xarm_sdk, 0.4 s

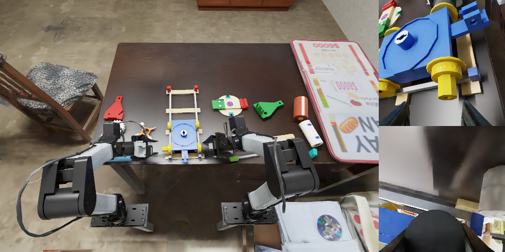R 267 -93 40, 17 73 -66, -96 -4 -29, 40. L 253 126 80, 27 -84 -47, -89 -4 -45, 46. Camera -98 -2 843, 51 -2 -86, -2 -100 2
right.set_servo_cartesian([267.4, -93.0, 40.4, -156.2, 43.7, -70.8])
right.set_gripper_position(343)
left.set_servo_cartesian([253.5, 125.6, 79.7, -136.3, -49.8, -123.6])
left.set_gripper_position(396)

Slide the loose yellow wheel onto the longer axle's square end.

right.set_servo_cartesian([267.8, -93.8, 40.4, -156.2, 43.6, -71.0])
right.set_gripper_position(556)
left.set_servo_cartesian([257.0, 127.3, 98.6, -138.2, -50.3, -120.4])
left.set_gripper_position(540)
